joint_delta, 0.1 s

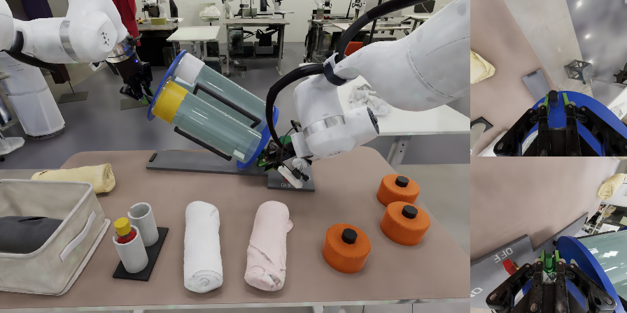R joints 11 11 11 -127 91 155 135, 581 -128 68, 38 66 -65, 7 68 73, 24. L joints -6 15 -5 -93 -2 133 -78, 729 255 246, 39 -12 -91, 84 -35 41, 33. Camera -94 -39 568, 82 1 -57, 0 -100 -2

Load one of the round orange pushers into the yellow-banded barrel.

R499441499449495492514504 L503485501495500483502513
